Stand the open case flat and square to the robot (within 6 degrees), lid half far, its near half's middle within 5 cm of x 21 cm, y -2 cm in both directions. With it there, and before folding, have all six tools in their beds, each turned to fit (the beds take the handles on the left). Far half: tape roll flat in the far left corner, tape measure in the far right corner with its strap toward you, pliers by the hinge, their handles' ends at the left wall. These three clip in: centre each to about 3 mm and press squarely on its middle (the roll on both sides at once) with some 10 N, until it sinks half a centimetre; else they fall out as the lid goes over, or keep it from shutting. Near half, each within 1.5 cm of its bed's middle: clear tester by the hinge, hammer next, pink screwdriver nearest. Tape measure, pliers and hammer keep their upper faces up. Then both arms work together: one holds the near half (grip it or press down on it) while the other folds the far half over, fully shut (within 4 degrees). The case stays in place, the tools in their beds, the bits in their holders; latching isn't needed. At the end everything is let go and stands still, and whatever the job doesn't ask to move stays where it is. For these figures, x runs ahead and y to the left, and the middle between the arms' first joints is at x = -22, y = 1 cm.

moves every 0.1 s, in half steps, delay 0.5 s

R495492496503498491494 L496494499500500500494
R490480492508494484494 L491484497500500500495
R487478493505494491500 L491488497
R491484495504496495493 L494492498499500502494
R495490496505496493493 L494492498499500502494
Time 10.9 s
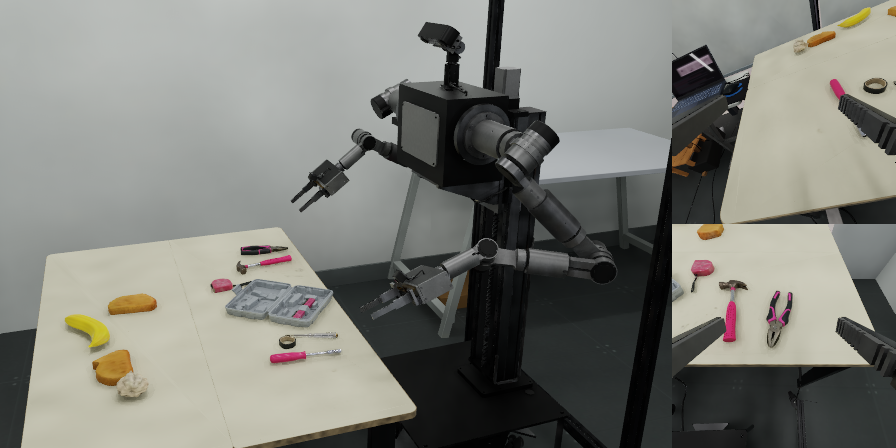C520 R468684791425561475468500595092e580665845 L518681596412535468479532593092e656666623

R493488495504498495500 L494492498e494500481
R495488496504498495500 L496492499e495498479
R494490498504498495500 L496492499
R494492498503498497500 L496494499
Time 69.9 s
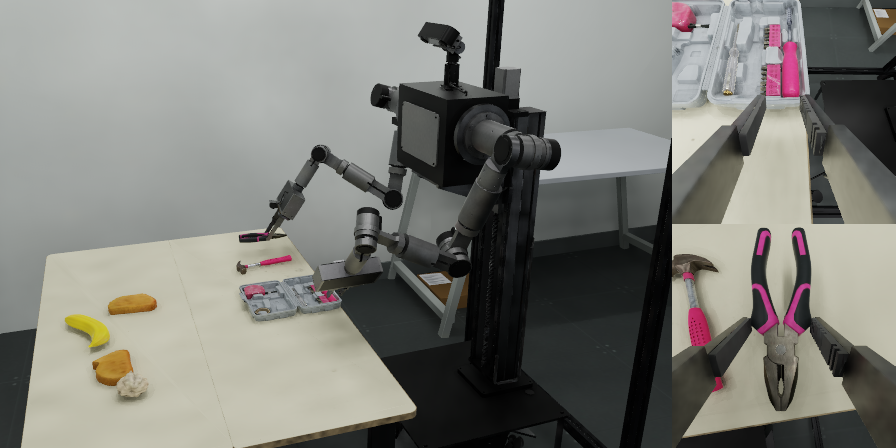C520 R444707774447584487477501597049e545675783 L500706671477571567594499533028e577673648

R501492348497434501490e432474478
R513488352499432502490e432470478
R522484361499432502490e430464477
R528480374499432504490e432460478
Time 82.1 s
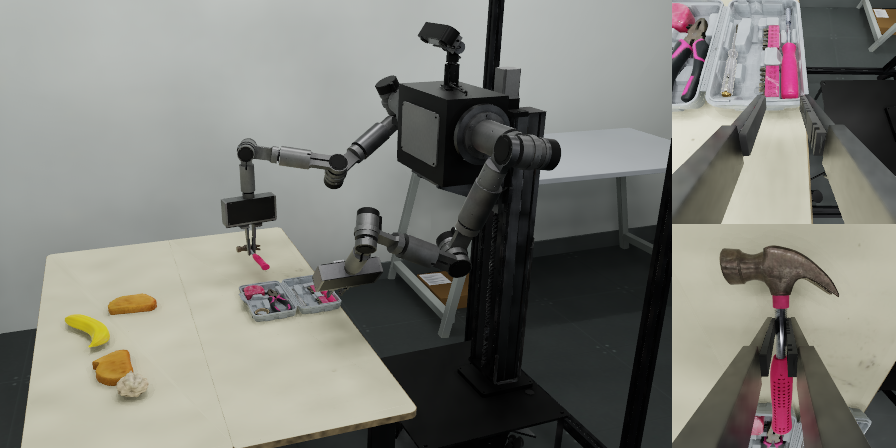C520 R436708746501600500590499543009e503642760 L500706671477571567594499533028e577673648

R578510396500504500491e553514470
R598508380500506500491e560514468
R615508375500506500491e566514469
R622506384499504497491e566510470
R614502401497504497491e559506477
R593500423e547504483
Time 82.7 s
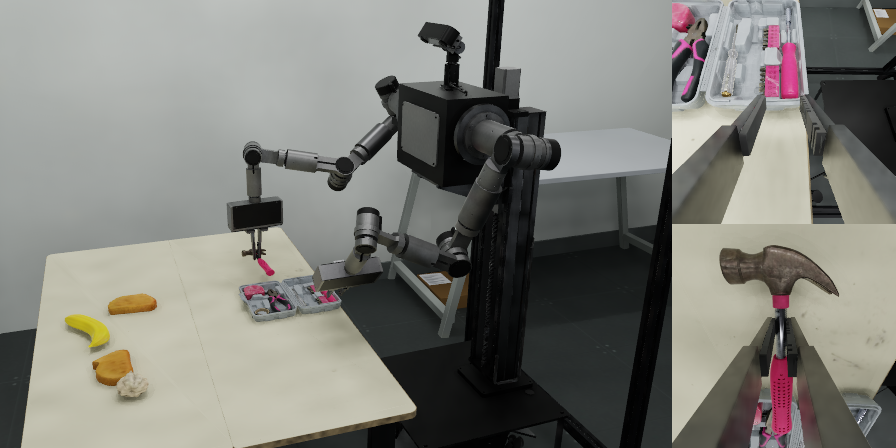C520 R445709732500600500592500540009e510644756 L500706671477571567594499533028e577673648

R561500454e529502489
R525500483e512500496
R505500498
hold
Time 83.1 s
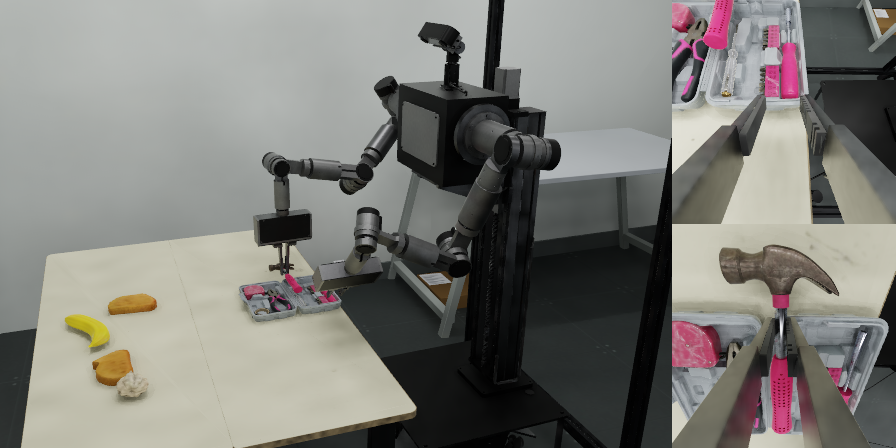C520 R469710708501600499594499535009e522647750 L500706671477571567594499533028e577673648

hold
hold
R498508499e497500501
R498524499502502501491e495502502
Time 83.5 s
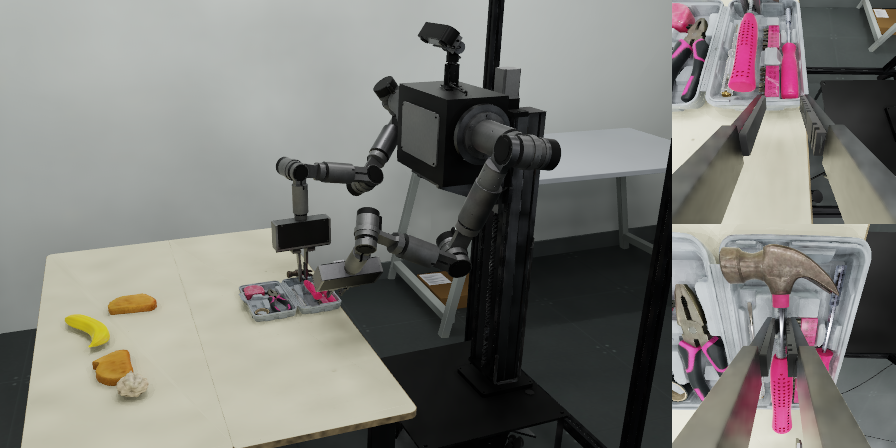C520 R477710702502600499593499536009e527647749 L500706671477571567594499533028e577673648

R497526501e495502502
R497512501e497500501
hold
hold
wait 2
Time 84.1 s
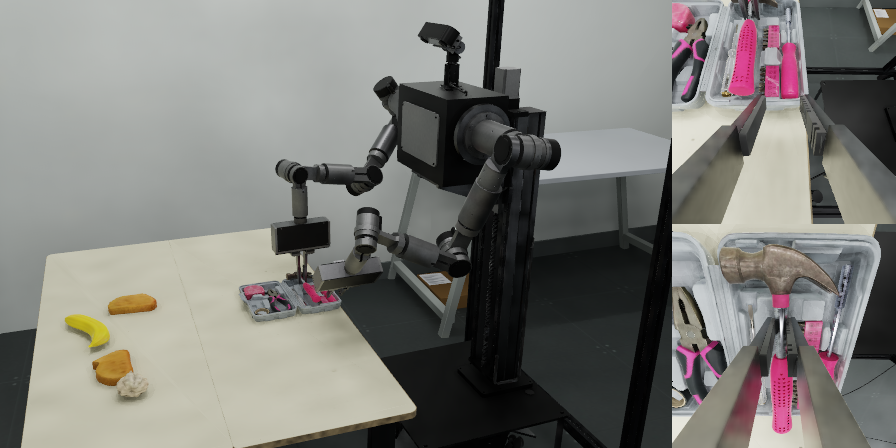C520 R477714702501600500594499535009e527647749 L500706671477571567594499533028e577673648

R500500500500500500514
R500500500500500500510
R500492500500500500510
R500486500
R500486500500500500520e485502505
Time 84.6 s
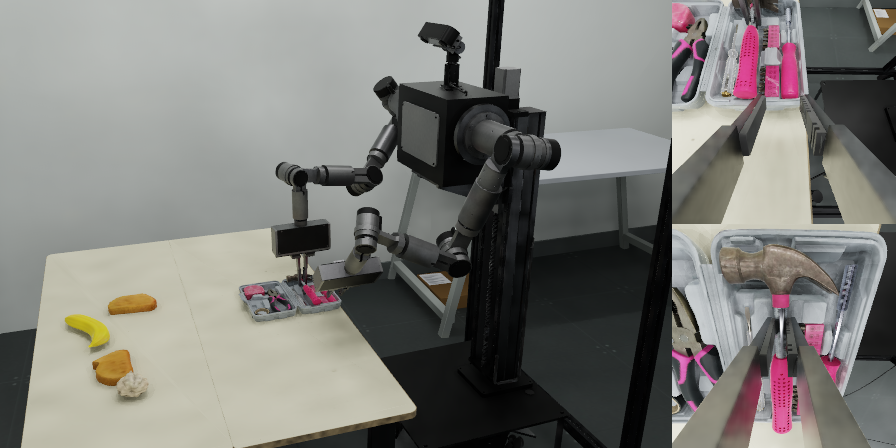C520 R477714703501600500594499535009e527648749 L500706671477571567594499533028e577673648

R500490500500500500518e484504509
R499492502500500500526
R500492500500500500517
R500494500500500500508
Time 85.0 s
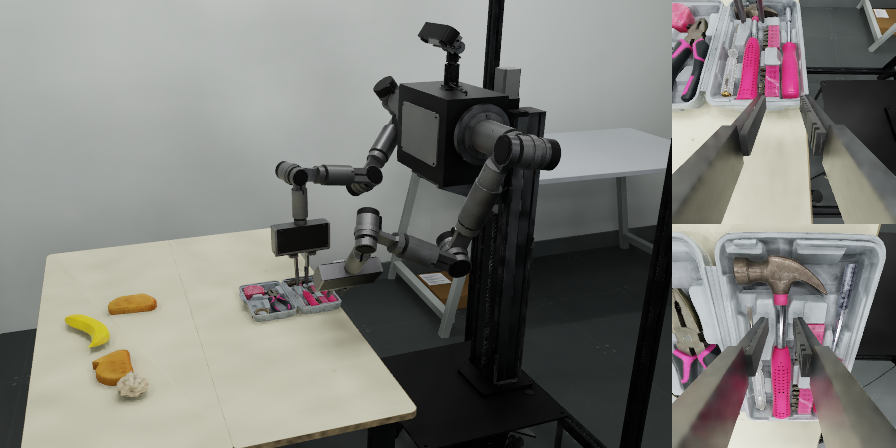C520 R477713703501600500594499535022e526648749 L500706671477571567594499533028e577673648

hold
hold
hold
R494500498501496503500e496498501
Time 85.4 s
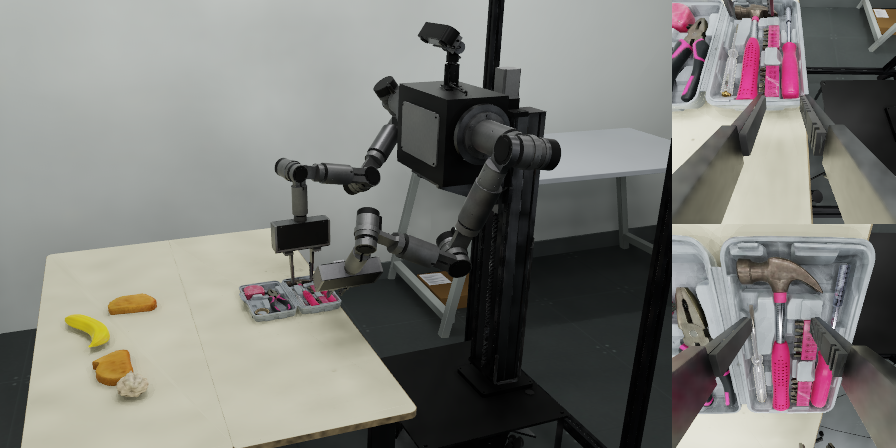C520 R477711703501600500594499535053e525648750 L500706671477571567594499533028e577673648

R479500494501486509500e495502502
R458498487500474519500e494506506
R438496482501462528500e490510511
R426494476502450535500e486512514
R417492470505442538500e485514518
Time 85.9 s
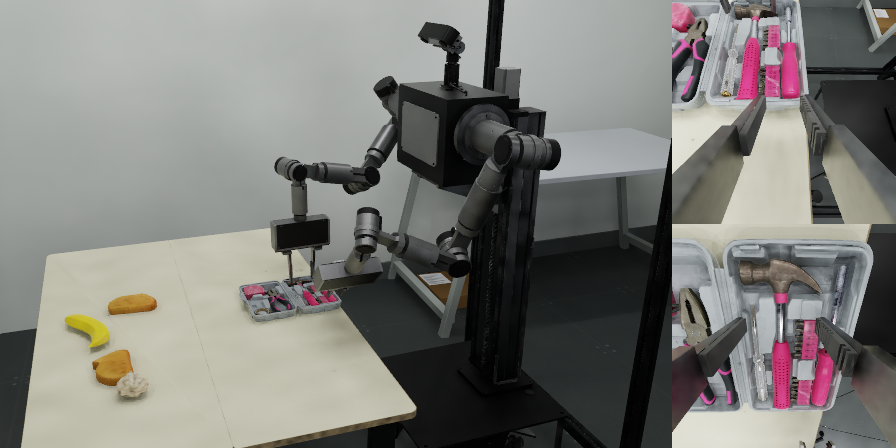C520 R477710703501600500594499535057e524648750 L500706671477571567594499533028e577673648

R417488464510436542500e482514519
R421486461516432544500e482516521
R430486458520430545500e481516523
R439486457522432544500e482518526
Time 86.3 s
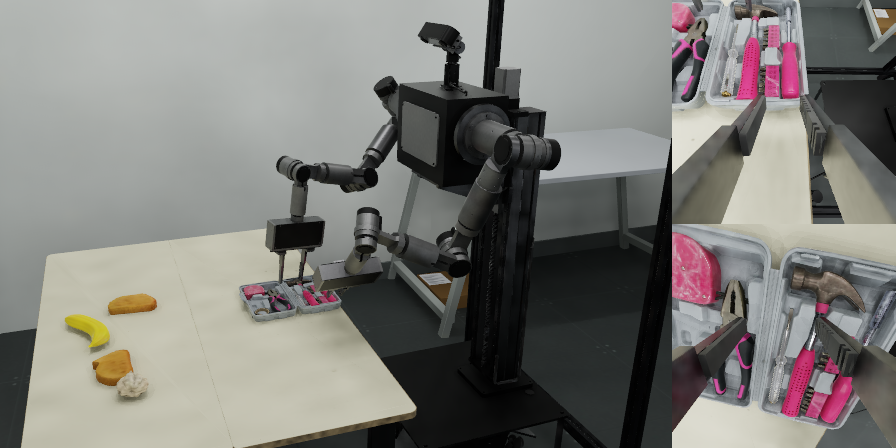C520 R466710699485599498582514556057e523649752 L500706671477571567594499533028e577673648

R452490457524436540500e481514523
R463496461526440535500e482512521
R472500466525448532500e484510520
R480500472520458526500e488508517
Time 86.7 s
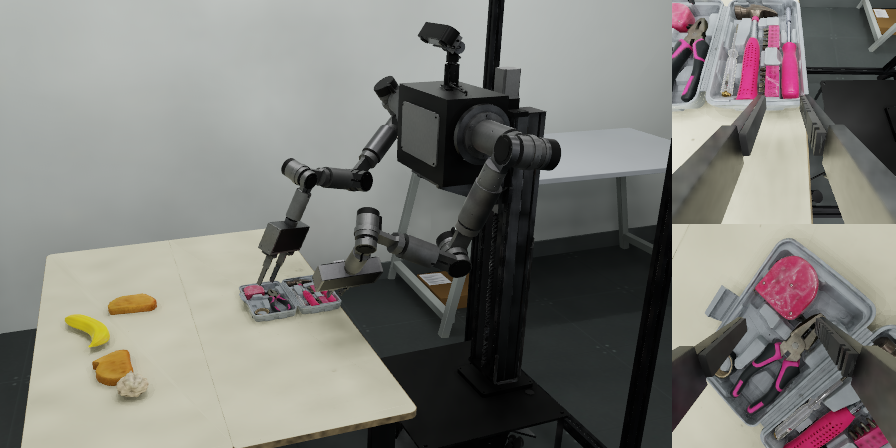C520 R448707690453588491531526591057e519653756 L500706671477571567594499533028e577673648

R488502479517468519500e489506513
R494502487511482510500e494502506
R497500497503494503500e497502503
hold
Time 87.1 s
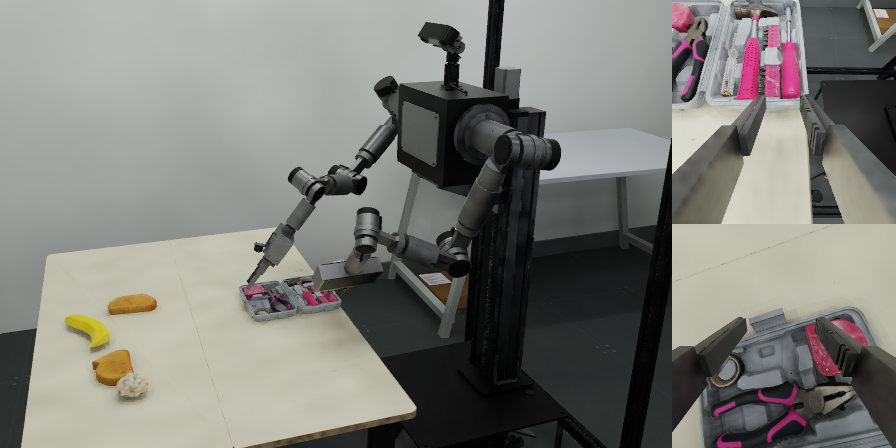C520 R440705682438577482487513598057e516655760 L500706671477571567594499533028e577673648

hold
hold
hold
L497510509e502500505
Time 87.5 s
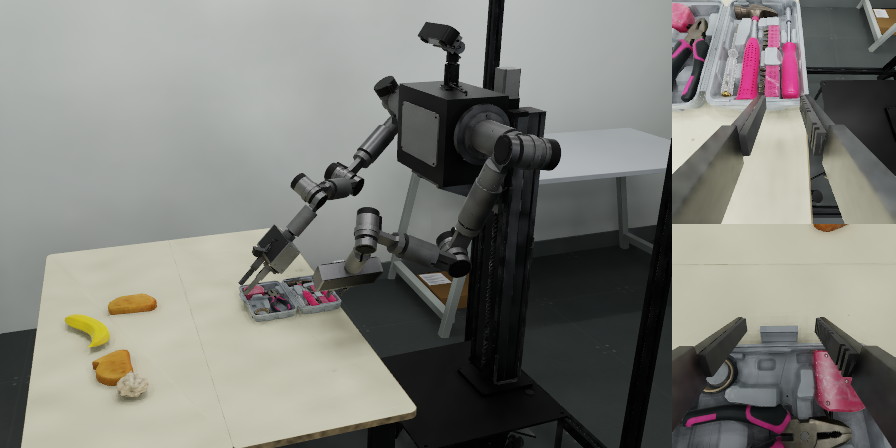C520 R437705679434571477468501595057e514656762 L500706671477571567594499533028e577673648

L489530526e508502513
L490534528e512502515
L496518516e507502509
L499504504
hold
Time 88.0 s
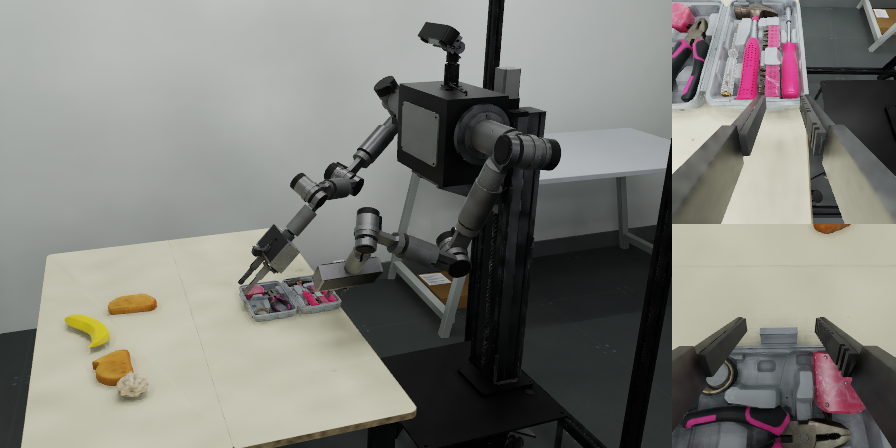C520 R437705679434571477467501595057e513656763 L499707671477571567594500533028e577673648

hold
hold
R497518497e501500498
R493548491502498501500e502498494
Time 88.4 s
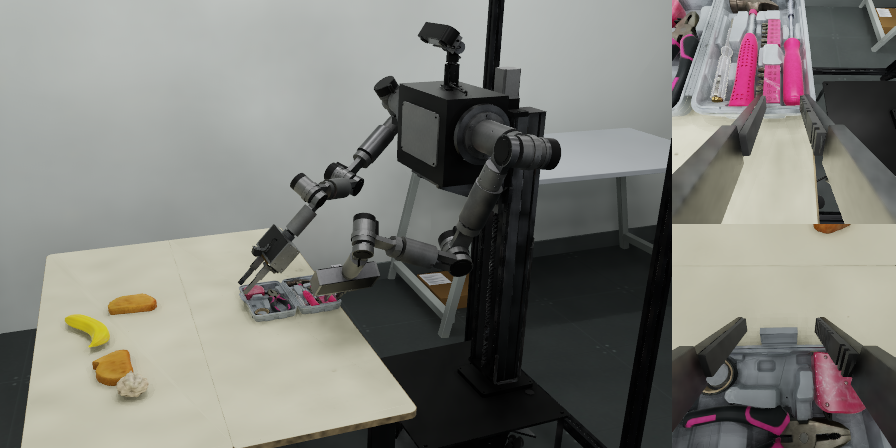C520 R437705679434571477467501595057e513656763 L498711675477571567594500533028e578673650

R492554493e502496494
R497526497e503500499
R498504499
hold
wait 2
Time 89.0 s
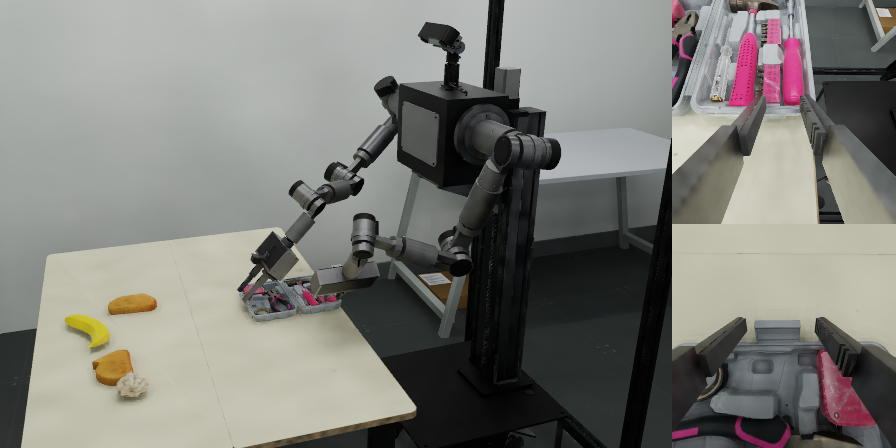C520 R436712678434572477467500594057e514656762 L498711675477571567594500533028e578673650

R501498498498500499486 L500502500500498500485
R501498496497500501486 L500506500500498500485
R501498498500500500493 L502508501500500500492
R501498498 L500506500
R501498498 L500506500
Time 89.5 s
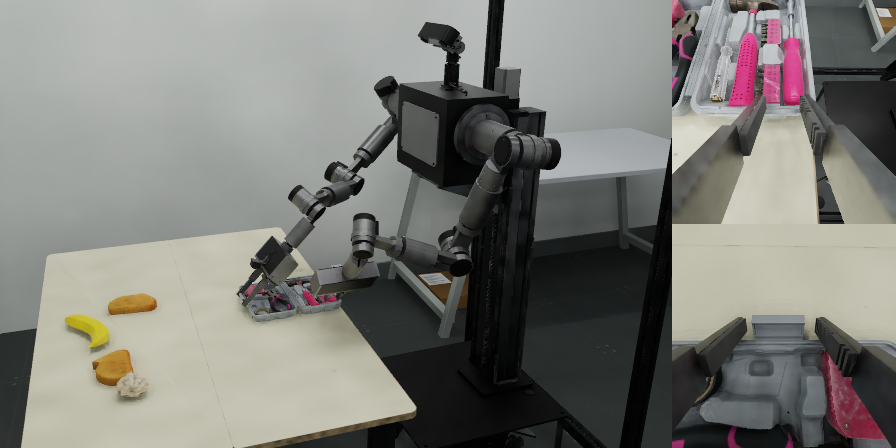C520 R436714678434571477466500594057e514656762 L498711675477571567594500533028e578673650

R500498500500500500487 L500506500500500500485
R500500500500500500487 L502506501500500500486
R500500500500500500493 L500506500500500500495
R500500500500500500493 L499506502
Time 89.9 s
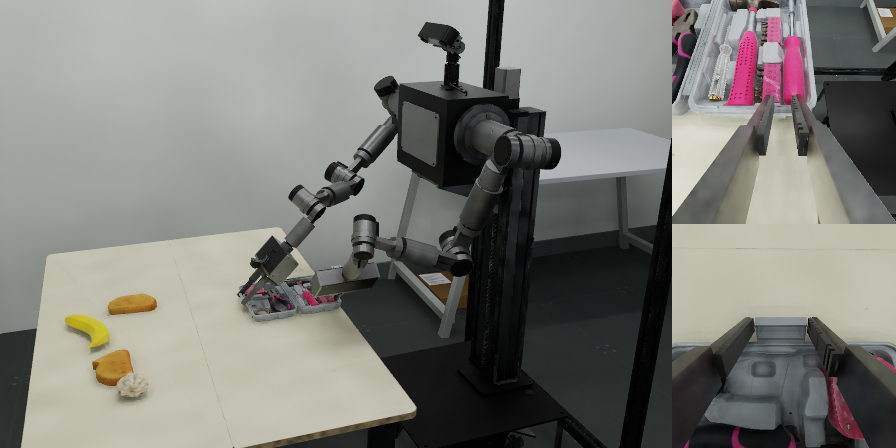C520 R436713677434571476466500594044e514656762 L498712675476571567594500534014e578673650

R500500500500500500493 L499506502
L500504500
hold
hold
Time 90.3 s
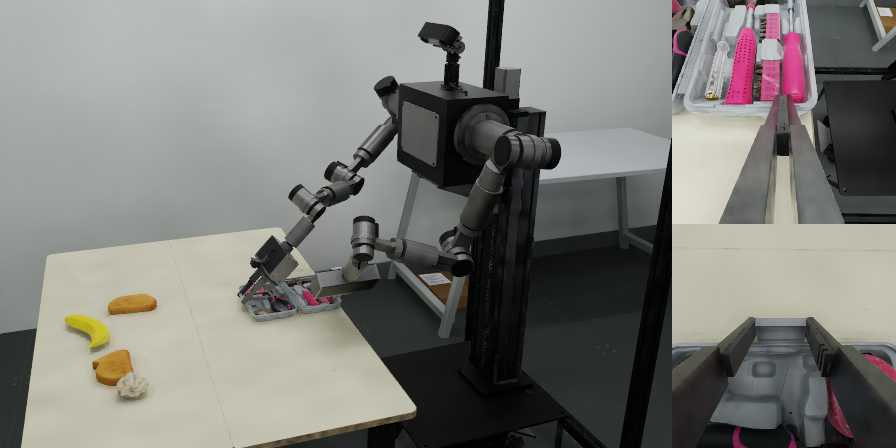C520 R436713677434571476466500594038e514656761 L498713675476570567594500533000e578673650

hold
hold
hold
hold
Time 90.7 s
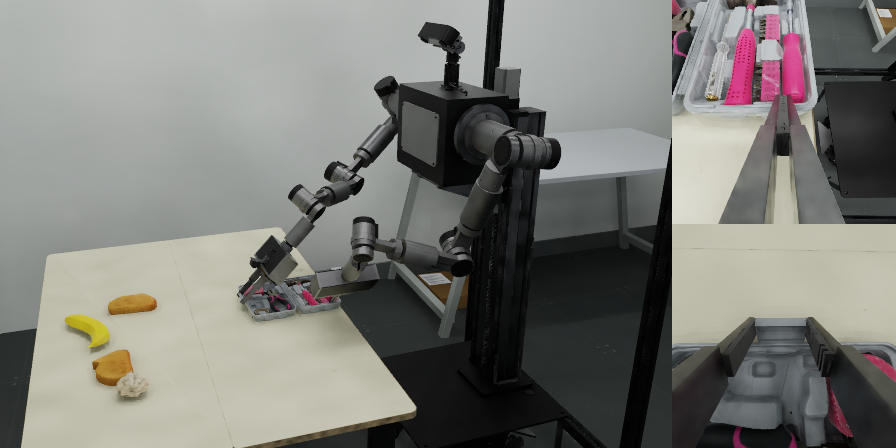C520 R436713678433571477466499594038e514656762 L498713676476570567594500533000e578673650

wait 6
R499490502
R501480503499500502490
R501476503
R501474503
R503472503499500502490
R501480503
R503482503
R507476505
R509472503499500502490
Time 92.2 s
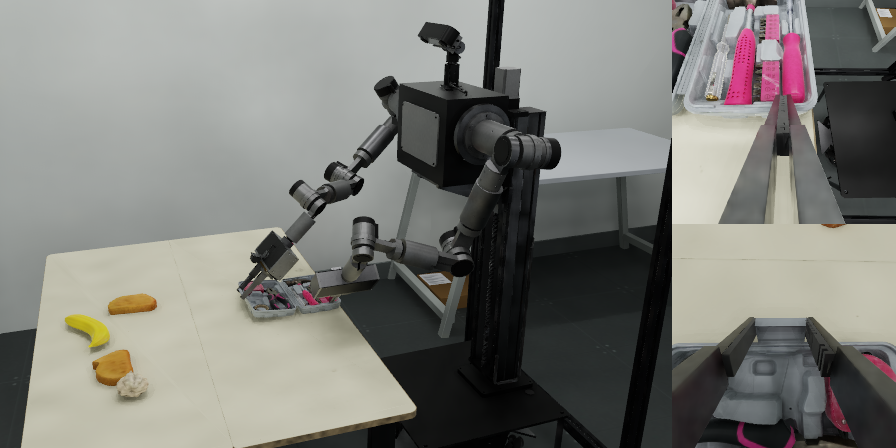C520 R436709678433570476466500594038e514656762 L498713676476570567594500533000e579673650

R508474503
R505482504
R509482505499500502490
R513478505
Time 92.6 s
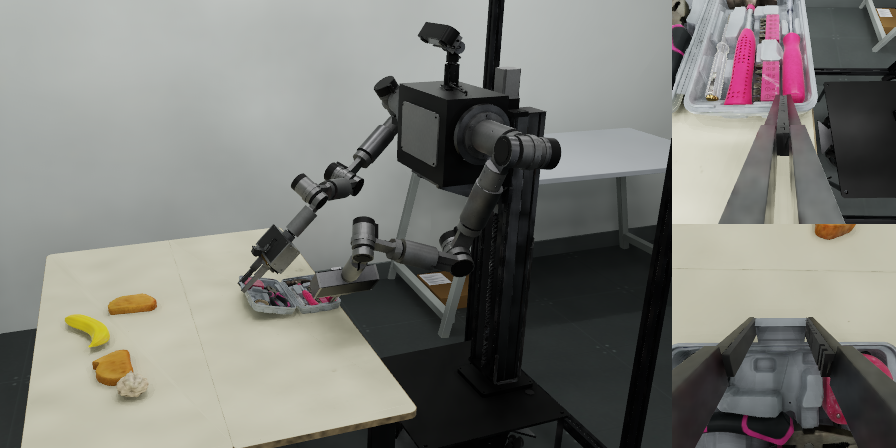C520 R437704678432570476466500594038e513657763 L498713676476570567594500533000e579673650

R513476505499500502490
R513476507
R514478507499500502490
R508486503e513506500
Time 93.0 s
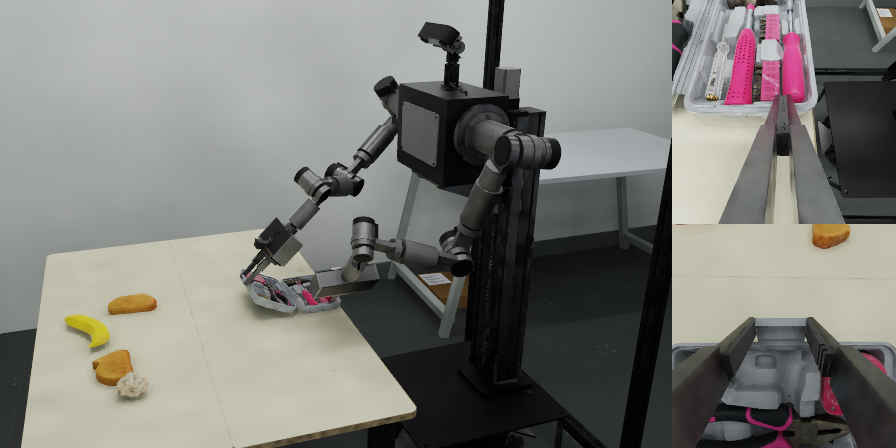C520 R438699679432569476466500594038e514657763 L498713676476570567594500533000e579673650

R509488503
R517484506499500502490
R519480507
R519480507499500504490
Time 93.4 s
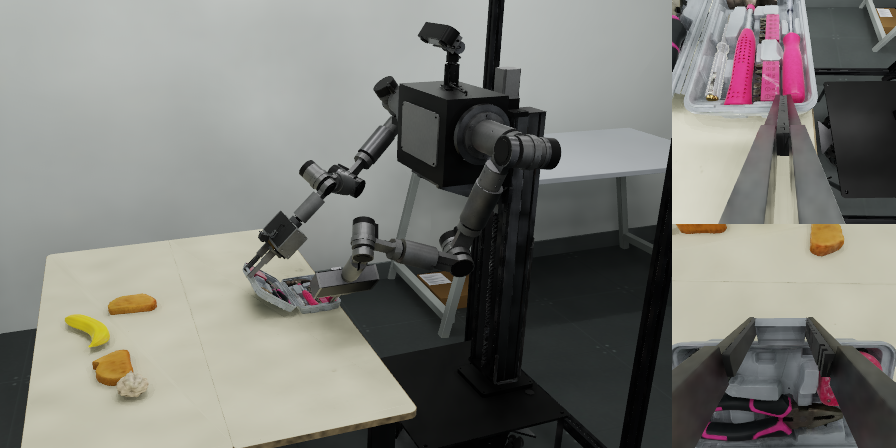C520 R441694680431568475466500594038e515659764 L498713676476570567594500533000e579673650

R521480507
R515486505
R515488505
R521488507499500502490
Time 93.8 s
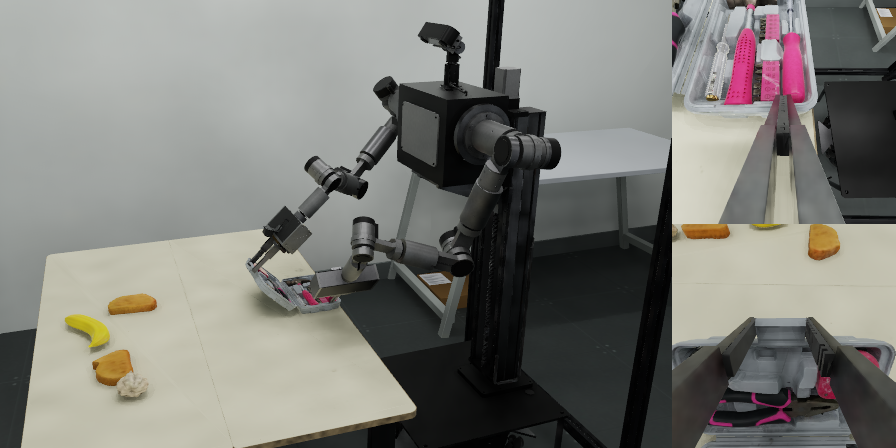C520 R444691681430567475466500594038e517660764 L498713676476570567594500533000e579673650

R523486508
R525486507499500502490
R525486507499500504490
R523486506
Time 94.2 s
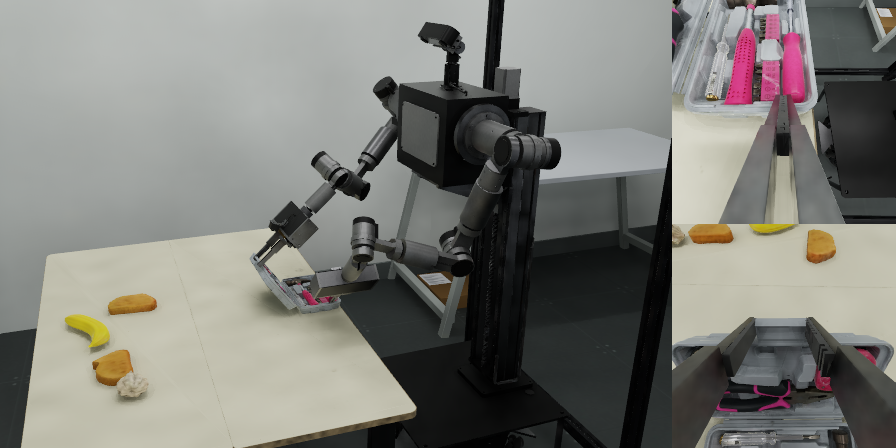C520 R448687682429566475466500594038e519661765 L498713676476570567594500533000e579673650

R513492505
R515496505
R522494510499502502490
R526494511
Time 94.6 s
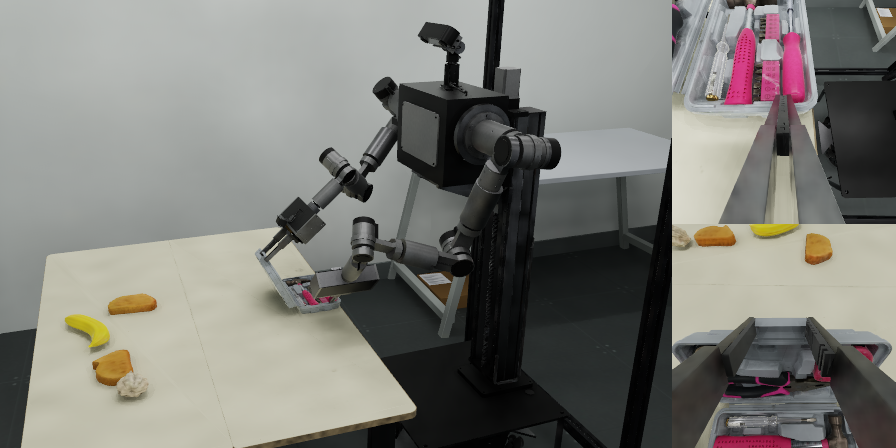C520 R453684684428565475466500594038e521663766 L498713676476570567594500533000e579673650

R526494511499500502490
R526494511
R524494511499500502490
R524496509
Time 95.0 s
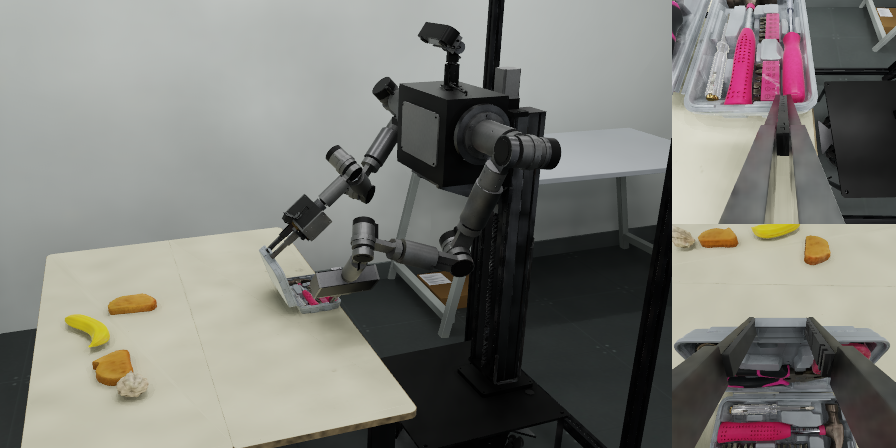C520 R456682685428564474466499594038e523664767 L498713676476570567594501533000e579673650

R527500508
R527500508501500498490
R527500508
R529500508501500496490
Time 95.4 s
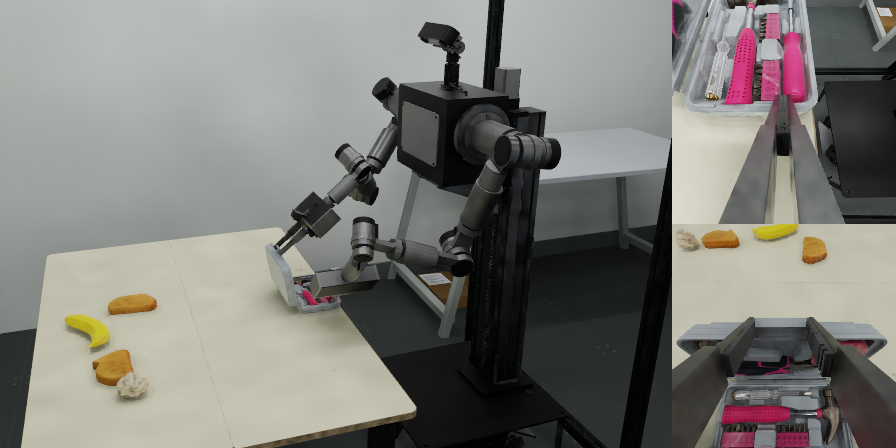C520 R462681688427563474467500594038e526666768 L498713676476570567594501533000e579673650

R529500508
R520500505
R517504506501500496490
R523508508
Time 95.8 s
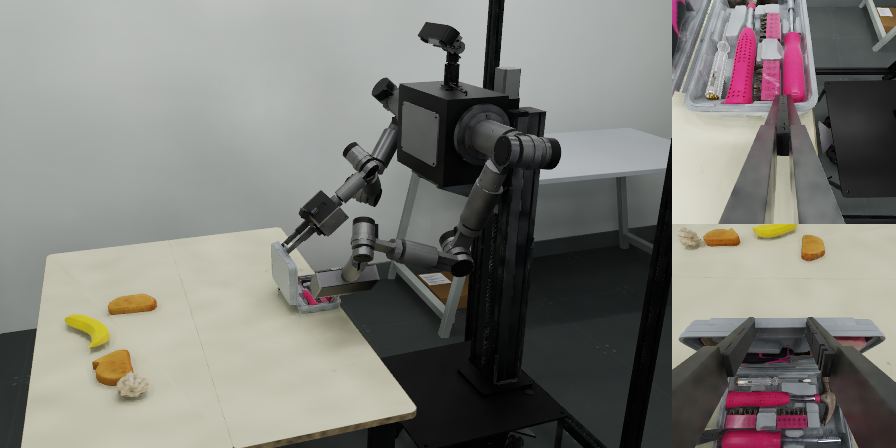C520 R467681689427563475467499594038e529668768 L498713676476570567594501533000e579673650

R526508509500500494490
R526508509500500494490
R527508508502500494490
R527508508
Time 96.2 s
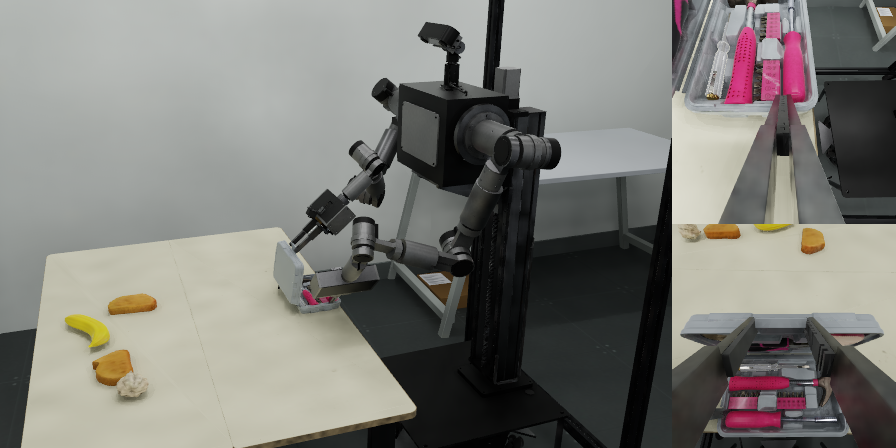C520 R472681691428565475467499594038e532668769 L498713675476570567594501533000e579673650

R518506504
R515510505501500496490
R521512507502500494490
R525516507502498494490
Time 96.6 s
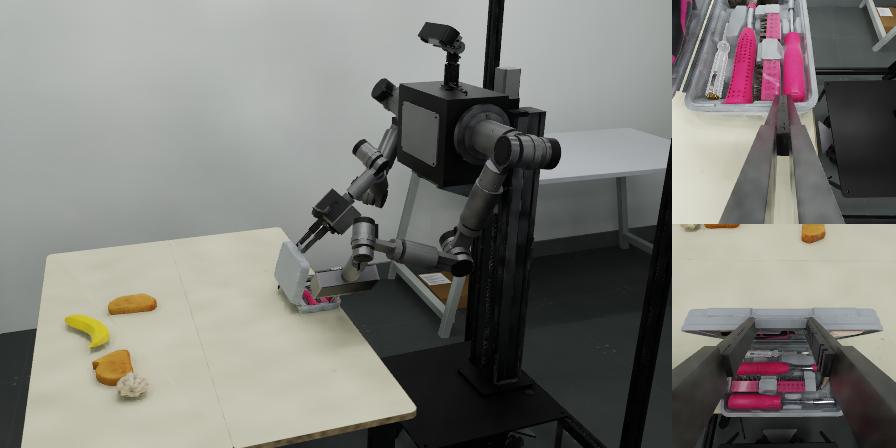C520 R477682693430568476467500594038e534669769 L498713675476570567594501533000e579673650

R525516507502498494490
R524516509502500494490
R524516509502500494490
R523518508502500494490
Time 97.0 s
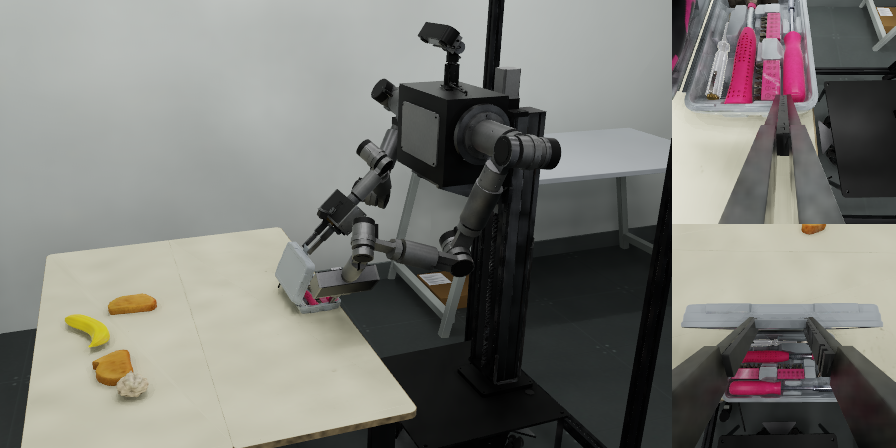C520 R482684694432570477467500594038e536670770 L498713675476570567594501533000e579673650

R521520507502500494490
R519522507502500494490
R519522507502500494490
R519522507502498494490
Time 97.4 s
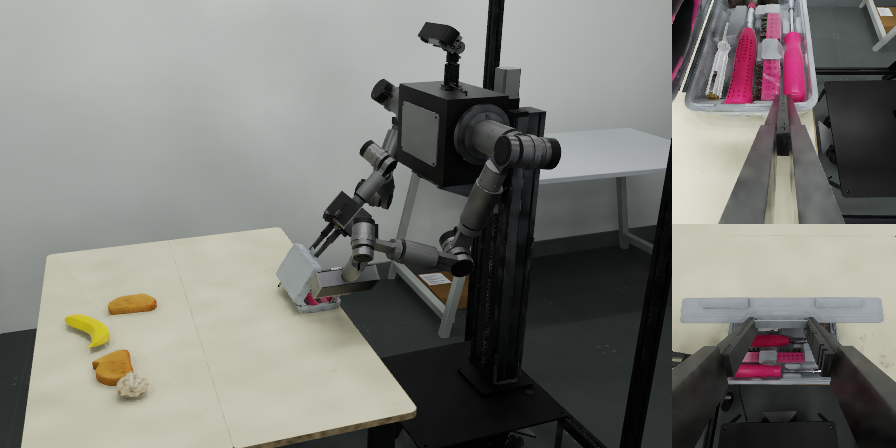C520 R486687696435572477467500594038e538671770 L498713675476570567594501533000e579673650

R517520506502498494490
R515522505503500492490
R513524505503500492490
R513526505503500492490
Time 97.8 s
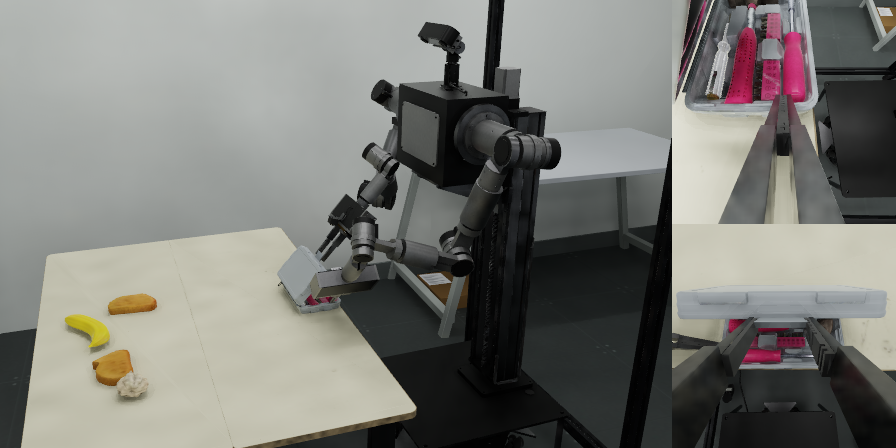C520 R491691698438575479467500595038e541672772 L498713675476570567594501533000e579673650

R513526505502498494490
R509518503501498496490
R509520503502500494490 L503496499
R509524503502500494490 L503490497
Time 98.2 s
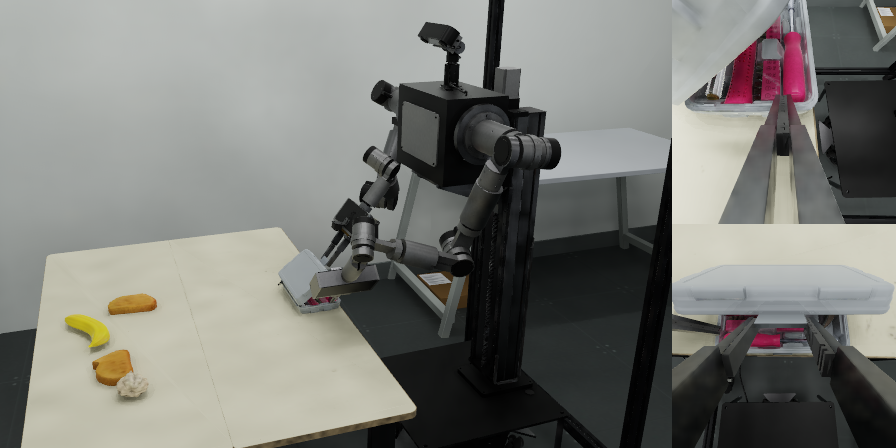C520 R494696699441578479467500594038e543673773 L498713675476570567594501533000e579673650

R508520501502500494490 L503492497
R508520503502500494490 L504492489
R508524503502500494490 L507492481
R506520502 L504494482
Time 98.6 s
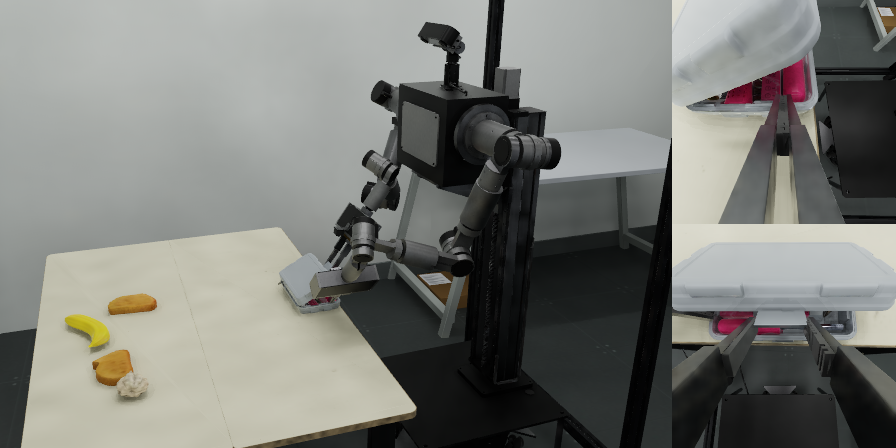C520 R497701700446582480466500594038e544673774 L498713675476570567594500533000e579673650

R506522502502500494490 L504494482
R505526504503500492490 L507494479
R505526504502500494490 L507494479
R504526501502502494490 L507494481
